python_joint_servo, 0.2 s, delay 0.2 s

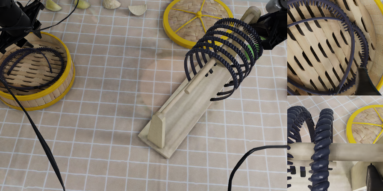R joints -4 126 -118 50 66 -77, 544 -187 194, 42 67 -62, 86 -52 2, 11. L joints 8 121 -113 -6 68 -50, 500 339 128, 30 -4 -95, 81 -52 28, 23. Camera 6 0 753, 50 6 -86, 12 -99 0
right.servo_j([-0.072, 2.200, -2.065, 0.871, 1.156, -1.342])
right.gripper.move(0.011)
left.servo_j([0.135, 2.110, -1.964, -0.097, 1.185, -0.878])
left.gripper.move(0.023)

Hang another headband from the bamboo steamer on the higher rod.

right.gripper.move(0.006)
left.servo_j([0.156, 2.160, -2.043, -0.098, 1.254, -0.909])
left.gripper.move(0.024)
